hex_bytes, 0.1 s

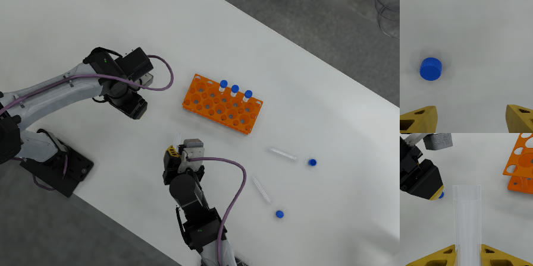R -63 829 31, -31 54 78, 91 41 9, 13. L -202 906 159, 2 98 -18, 83 -12 -55, 52. Camera 971, 0 100 9, 100 0 0

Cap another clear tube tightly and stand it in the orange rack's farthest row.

7F380F7F08447CC760FFF8097DC84D8208227D7723
